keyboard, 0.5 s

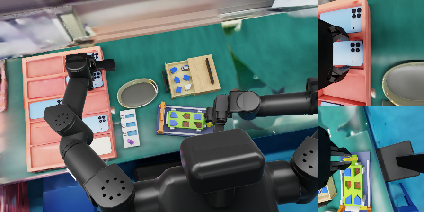R 234 1092 224, 0 100 0, -99 0 11, 17. L -330 1132 426, -10 99 -2, 17 0 -98, 83. Camera 1175, 0 97 26, 100 0 0

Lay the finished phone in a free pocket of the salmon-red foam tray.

R> f14 q2 x1 L> a1 r21 w1 x3
